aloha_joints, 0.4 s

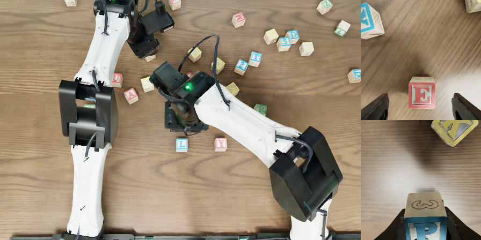R joints 43 117 92 -60 0 44, 302 30 76, 6 6 -100, -2 -100 -6, 30. L joints -8 145 134 -62 16 49, 544 123 68, 23 -30 -93, -86 -51 -5, 55. Camera 35 63 900, 32 -3 -95, -1 -100 3
[-0.147, 2.529, 2.330, -1.084, 0.277, 0.856, 0.54, 0.748, 2.038, 1.605, -1.039, -0.004, 0.774, 0.29]

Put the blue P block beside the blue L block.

[-0.146, 2.529, 2.334, -1.088, 0.277, 0.856, 0.55, 0.756, 2.045, 1.584, -1.025, -0.016, 0.765, 0.14]
